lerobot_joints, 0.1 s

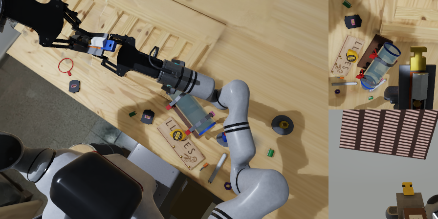R joints 70 96 -123 -54 2 -66 244, 308 155 449, -26 90 35, -96 -19 -21, 30. L joints -65 -12 112 68 28 98 -307, 298 185 478, 29 -59 -75, 96 19 21, 17. Camera 228 -95 763, 11 19 -97, 54 -84 -10
{"right_j1.pos": 69.8, "right_j2.pos": 96.4, "right_j3.pos": -122.9, "right_j4.pos": -54.4, "right_j5.pos": 1.6, "right_j6.pos": -66.4, "right_j7.pos": 244.3, "right_grip.pos": 46, "left_j1.pos": -65.3, "left_j2.pos": -12.5, "left_j3.pos": 111.9, "left_j4.pos": 67.6, "left_j5.pos": 27.9, "left_j6.pos": 97.7, "left_j7.pos": -307.0, "left_grip.pos": 27}

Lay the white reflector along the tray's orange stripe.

{"right_j1.pos": 69.4, "right_j2.pos": 96.1, "right_j3.pos": -123.5, "right_j4.pos": -54.0, "right_j5.pos": 1.0, "right_j6.pos": -66.1, "right_j7.pos": 244.2, "right_grip.pos": 0, "left_j1.pos": -64.6, "left_j2.pos": -11.9, "left_j3.pos": 111.8, "left_j4.pos": 68.2, "left_j5.pos": 27.8, "left_j6.pos": 97.1, "left_j7.pos": -306.7, "left_grip.pos": 0}
